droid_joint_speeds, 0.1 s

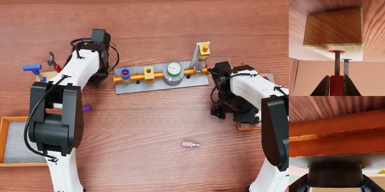R joints 11 113 64 -60 39 -62, 277 -310 47, -14 -66 -73, 98 -21 0, 53. L joints -9 125 88 -48 -51 94, 430 315 81, 17 76 -63, -98 20 -2, 15. Camera 37 41 896, 35 1 -94, -3 -100 -2

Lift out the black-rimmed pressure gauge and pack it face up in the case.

[0.01, -0.09, -0.02, -0.01, 0.01, 0.01, 0.31, 0.00, 0.01, 0.00, 0.01, -0.01, 0.00, 0.60]
